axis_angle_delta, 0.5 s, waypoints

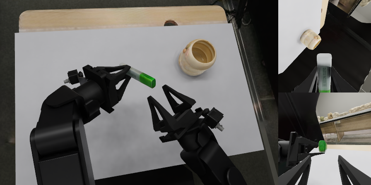R 574 -19 209, 87 48 6, 47 -83 -30, 49. L 643 47 181, 50 -80 -32, 63 9 77, 22. Base. Camera 504 96 609, 20 -17 -97, -15 -98 14

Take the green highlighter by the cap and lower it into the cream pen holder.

right position: 2.3 1.5 0.6; rotation: 0.81 0.05 -0.59 0.6; gripper: 5.0
left position: 0.0 0.0 0.0; rotation: 0.81 0.40 0.42 0.1; gripper: 0.0
